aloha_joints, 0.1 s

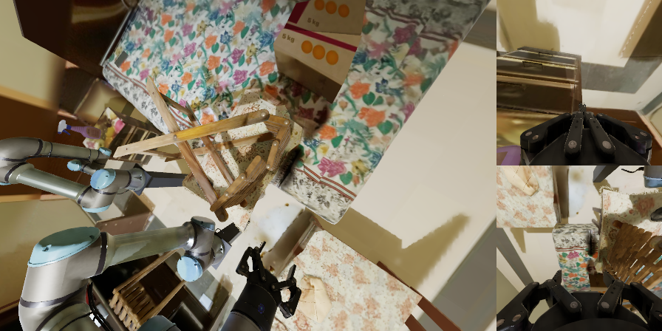R joints 23 -114 104 -92 -64 -62, 372 -584 1004, 47 2 -88, 2 100 3, 87. L joints 183 -37 125 -212 -89 -1, -171 920 463, -5 55 -84, -100 -10 0, 0. Camera 555 -513 1458, -6 28 -96, 54 -80 -27
[3.200, -0.642, 2.185, -3.700, -1.560, -0.022, 0.00, 0.402, -1.986, 1.821, -1.610, -1.117, -1.077, 1.00]

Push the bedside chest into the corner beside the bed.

[3.220, -0.656, 2.140, -3.653, -1.588, 0.017, 0.00, 0.402, -1.986, 1.821, -1.610, -1.117, -1.077, 1.00]
